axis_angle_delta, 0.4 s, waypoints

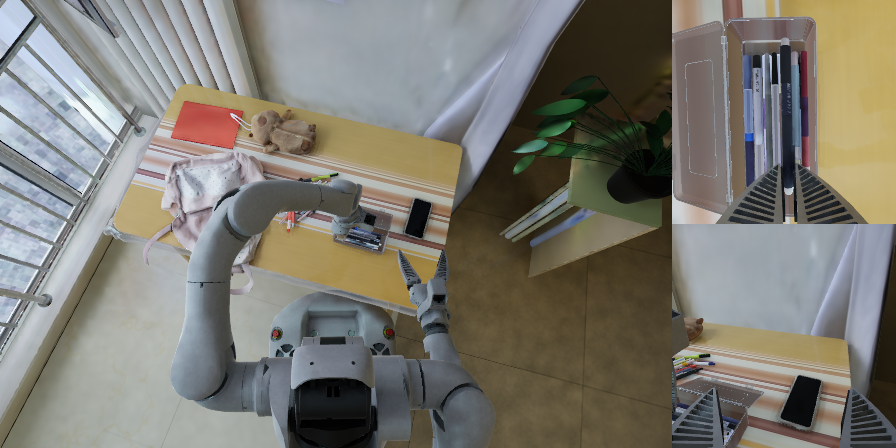R 335 -265 198, 93 -1 -38, 0 -100 1, 119. L 447 -42 48, -1 -2 -100, -96 29 0, 10. Camera 52 2 1277, 33 -1 -94, -1 -100 1

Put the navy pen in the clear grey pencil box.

left position: 0.2 0.0 -0.5; rotation: 0.60 -0.29 -0.75 0.4; gripper: 2.5
